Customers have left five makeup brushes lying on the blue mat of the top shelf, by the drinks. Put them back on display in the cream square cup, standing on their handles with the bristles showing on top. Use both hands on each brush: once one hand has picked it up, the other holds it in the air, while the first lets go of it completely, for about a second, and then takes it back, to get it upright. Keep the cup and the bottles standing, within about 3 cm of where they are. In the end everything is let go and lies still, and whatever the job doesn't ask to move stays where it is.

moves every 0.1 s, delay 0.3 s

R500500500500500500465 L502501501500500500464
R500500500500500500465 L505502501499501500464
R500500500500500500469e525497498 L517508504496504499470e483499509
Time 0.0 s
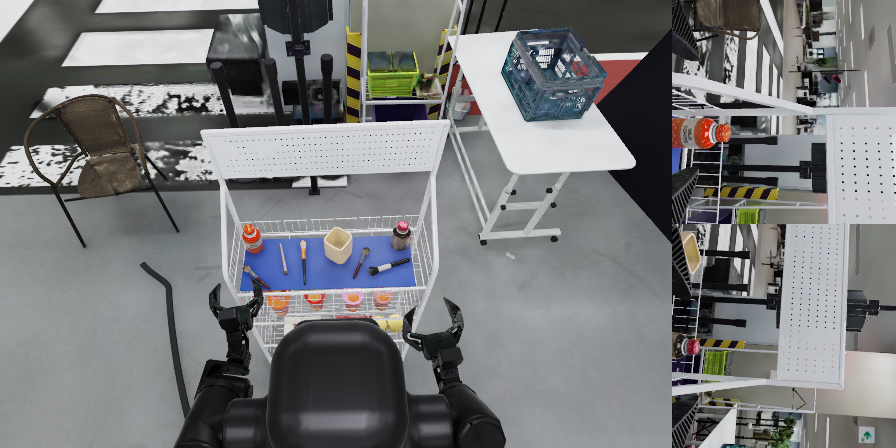C555 R556752361487492599599493512090e557744216 L418770387480507598598503520090e421760238

R500500500500500500485e533496498 L528512507495506499487e480500514
R497502500500498501500 L545517512493509499500
R498502500499499502500 L556525514489511498500
R494505505498496511500e527501506 L562526516489512498500
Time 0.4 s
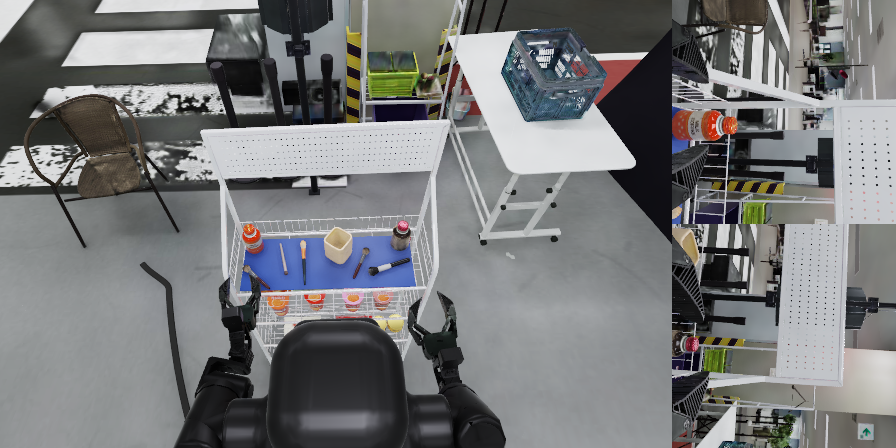C555 R557752362488492599599493512056e561743216 L422772388483511598599502517056e419761240

R490507510497492519500e538504512 L564525517489513498500
R484514517495488522500 L566527517488513498500e504512543
R482517522493486525500 L564525517489513498500e506510546
R481518524492486525500e529516530 L564526517489513498500
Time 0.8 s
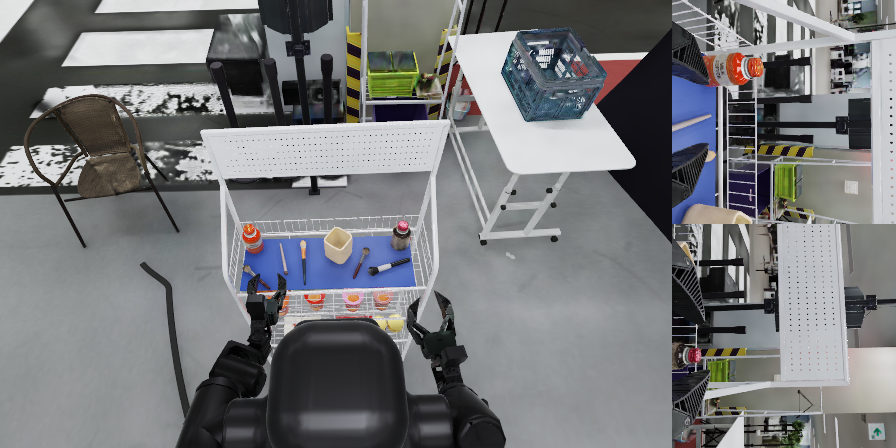C555 R555753363484492598599506516055e570743218 L445783395499526597600501501055e418765251

R482518524491486524500e530515532 L564527517488513498500
R480520524489485524500 L565527517488513498500
R481518524488486524500 L563527517489512498500e518498553
R482518524487486523500 L561527516489512498500e516494553
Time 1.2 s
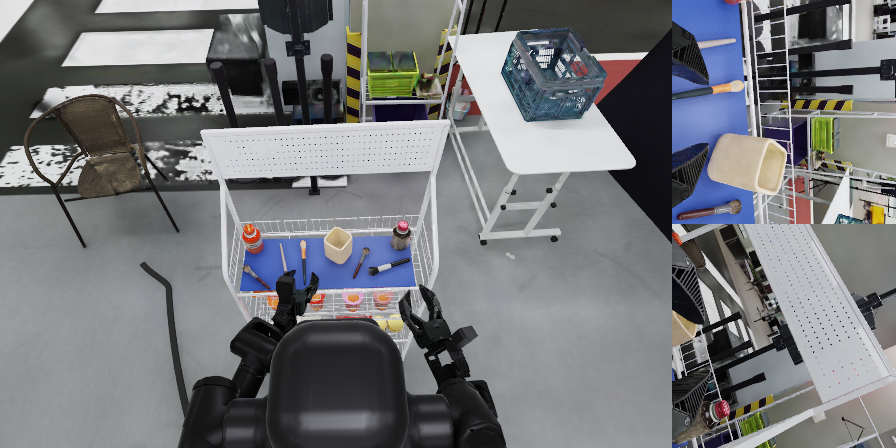C555 R548760371467495594584545531055e581749229 L472794402518542589598495482055e422769270

R483518525486486522500 L556527516489512500500
R486516522485488521500 L547521513491510499500
R487515519485490520500 L535517510493507499500
R492511512490494514500 L518512505496504500500e501491524
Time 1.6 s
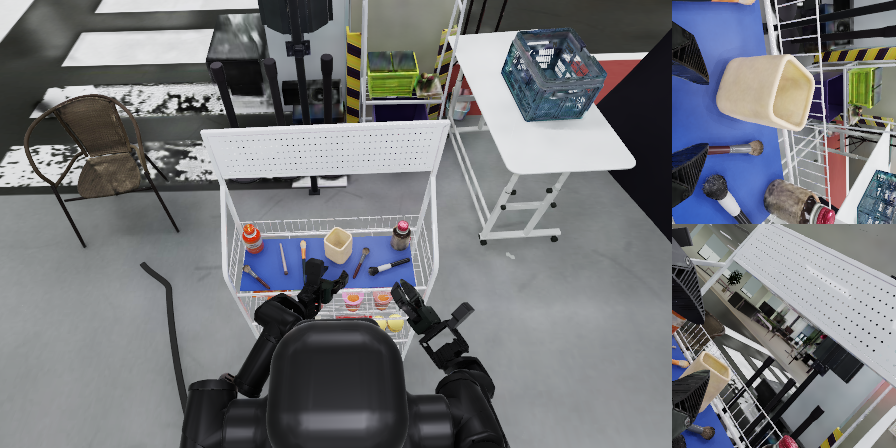C555 R538768381448499586553578533055e587755243 L497805410535555576593487466055e430768290

R497506507494498507500 L510505501e492492517
R499503502497499503500 L499504502
L501502500
hold
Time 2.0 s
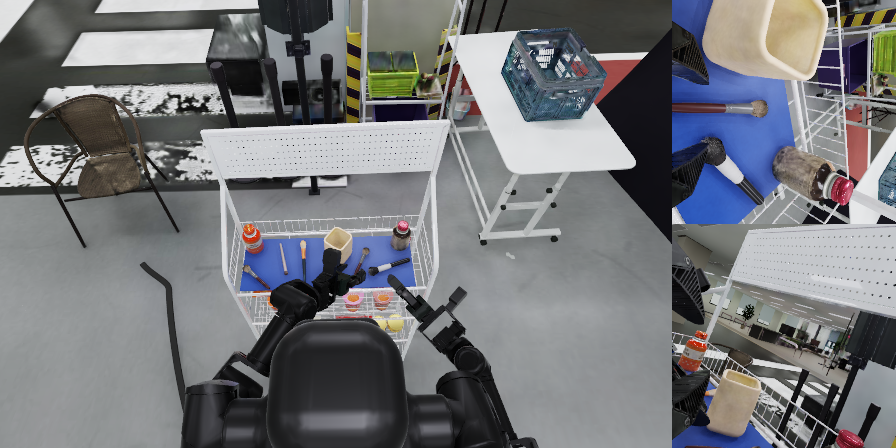C555 R534773387439500579529593522055e590759256 L511811413543560568589482459055e435765302

hold
hold
L499508500499500501472
L499515500499499500472
L501519499500499500479
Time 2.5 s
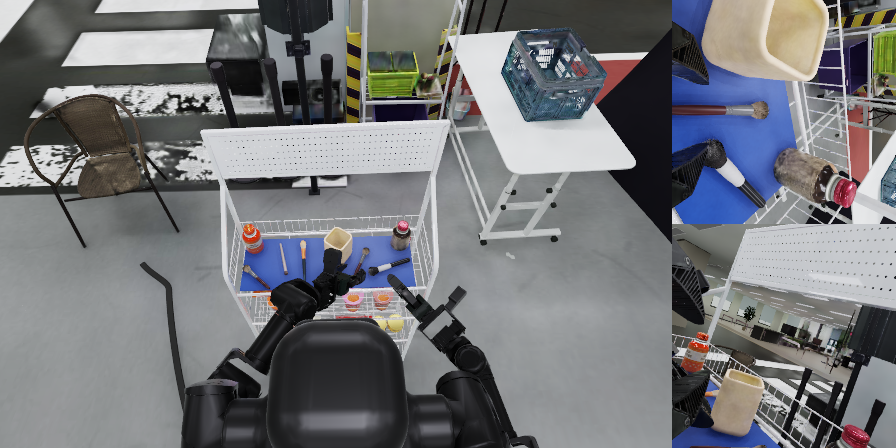C555 R534773387438500579527594521055e590759256 L511811414543560568589483459055e434764304

L503522497500500500492e496498503
L503518497e494497506
L498513500
L501507500500500500492
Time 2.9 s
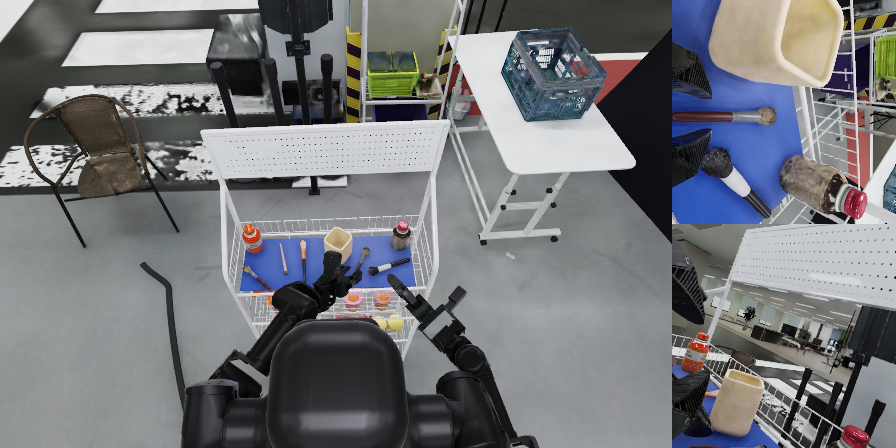C555 R534773387438500579527594521055e590759257 L511817414542560568590482460029e434764304

L502506499500500500493
L503504499500500500475e496496506
L503504498499500500478e494495508
R494501503 L498502501500500501487
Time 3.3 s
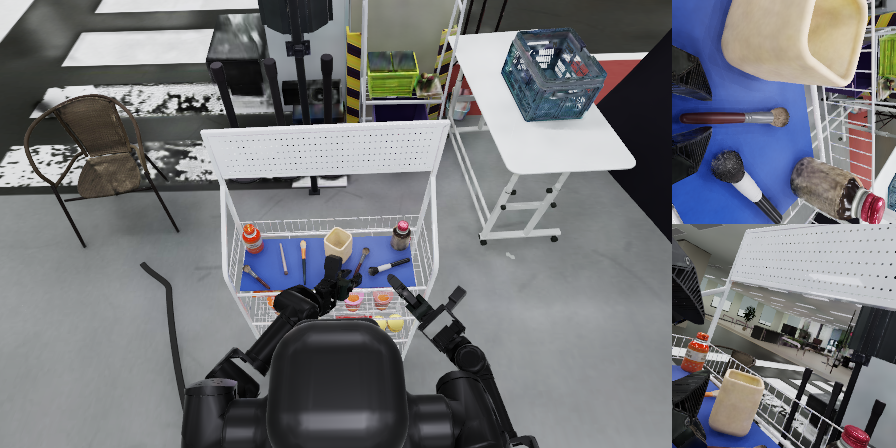C555 R534773387438500579527594521055e590759257 L510821414542560568590483460024e433763305

R489501506500499500500 L498501500500500501490
R477503513500497501500 L496491499500500501490
R466505519500496500500 L495481499500500500490
R459505521499495500500 L484453495507506499490e461492499
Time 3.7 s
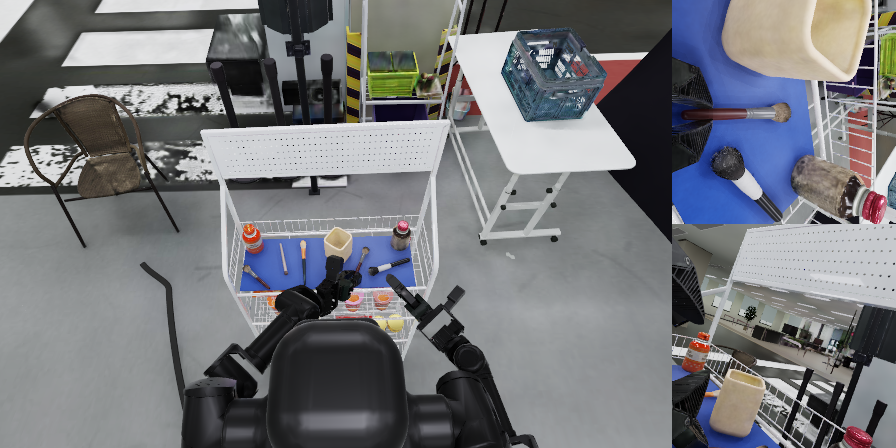C555 R532774388438500578527594521055e589760258 L512822414542560568590482460011e431762307

R459504521500495501500 L472433489513513499490e438487494
R461504521500495500500 L465424485518517499490
R461505521500495500500 L468422479519519498490
R473503516500497500500 L472442483516515499490
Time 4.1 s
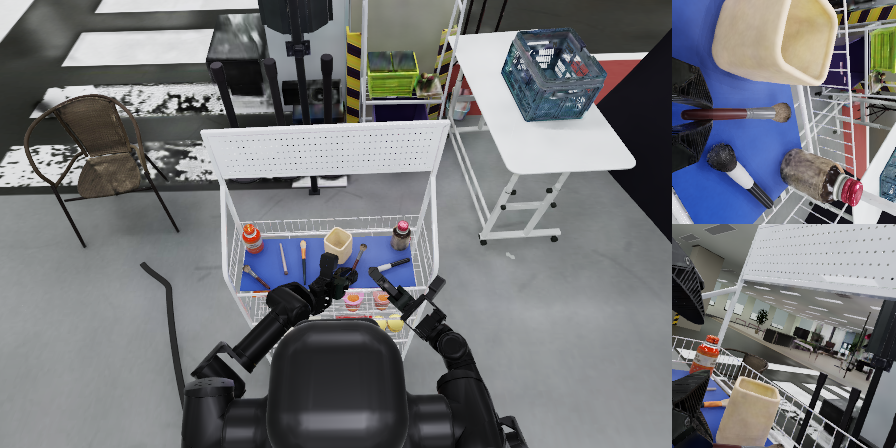C555 R518775395433500574526594523055e584764268 L506810411546557568587485454011e421760305

R483502509 L481459487512511499490
R493502504 L492482491505506499490
R497500501 L497494499
L502499498
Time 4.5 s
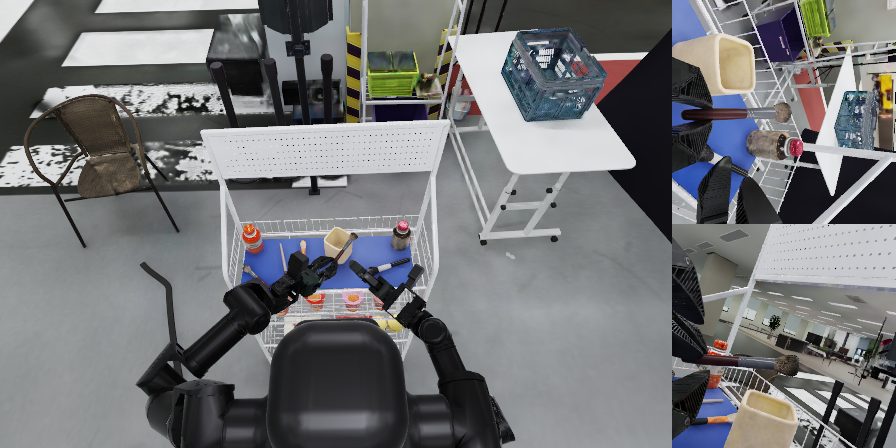C555 R504777401429501570525594524055e578766278 L493783405562540567574498433011e396751299

L502499499
L502499499
hold
hold
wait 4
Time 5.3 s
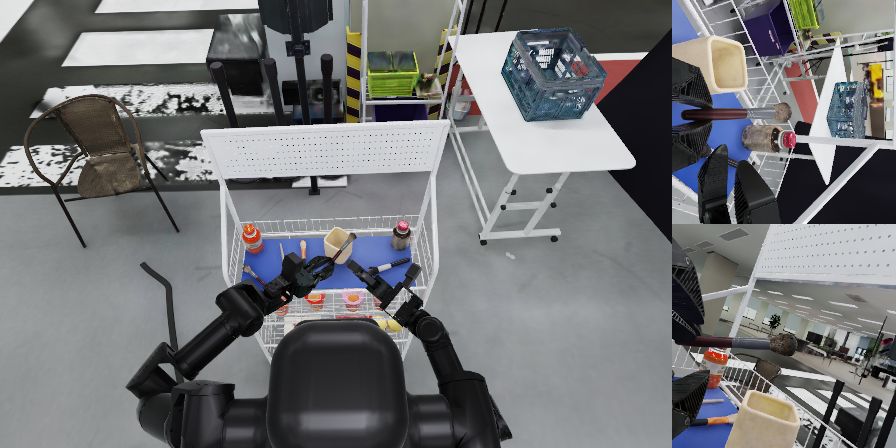C555 R503777402429501570525594524055e577767279 L492780403565538567572500430011e393749297

R496500507500499500477
R493500515500499500477
R487499520501500500482
R483500521500500500494
R487500514e499497518
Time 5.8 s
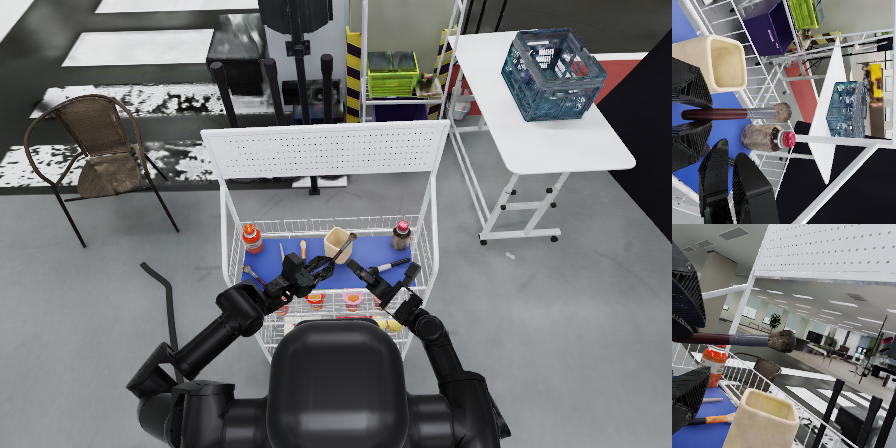C555 R502777404429501570525594524043e576767281 L492780403565537566572500430011e393749297

R495499507e507496511
R498502502500499500468
R497500502500499500468
R499500501500500500479
